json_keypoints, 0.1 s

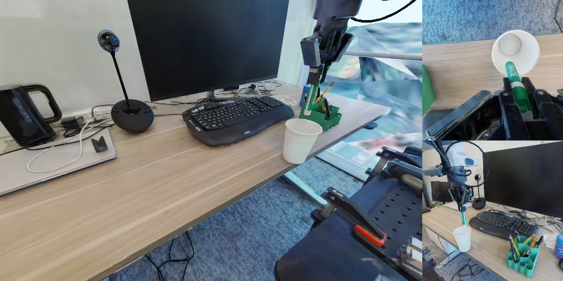R 509 41 226, 0 -1 -100, 2 100 -1, 18. Camera 267 459 326, 74 -40 -54, -49 -87 -3
{"arm": {"points": [508.8, 42.3, 346.0, 508.2, 21.7, 226.3, 509.1, 59.6, 225.8]}}

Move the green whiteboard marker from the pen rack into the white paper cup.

{"arm": {"points": [502.9, 51.2, 345.1, 503.3, 41.5, 225.1, 503.9, 61.7, 225.2]}}
